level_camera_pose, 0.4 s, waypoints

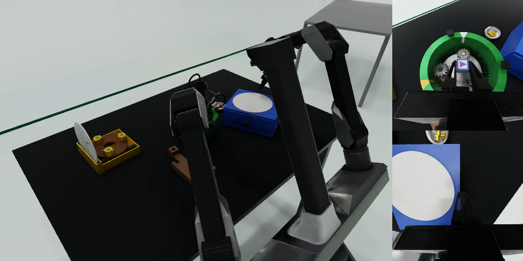R 290 569 1118, -37 91 20, 45 -1 89, 0. L -6 588 934, -15 55 83, 99 4 15, 24. Camera 694, 0 59 81, 100 0 0
R573642530463591520545499589000 L499647484485555583599504515024

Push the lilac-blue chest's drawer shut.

R573642530463591520545499590000 L499647484481554582598503521000
